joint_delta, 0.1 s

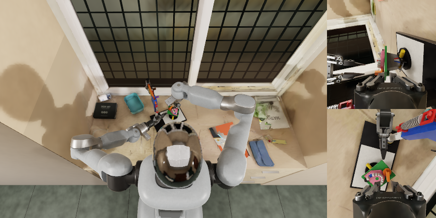R joints 18 67 -68 87 -5 -25 -67, 543 -18 162, 24 11 -97, 75 61 25, 25. L joints 25 -38 65 -91 41 10 -27, 513 36 98, 64 -75 -18, 3 25 -97, 14. Camera -151 26 1309, 50 2 -86, 0 -100 -2

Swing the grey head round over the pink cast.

R496450490606456451554515 L505558509444514507498499
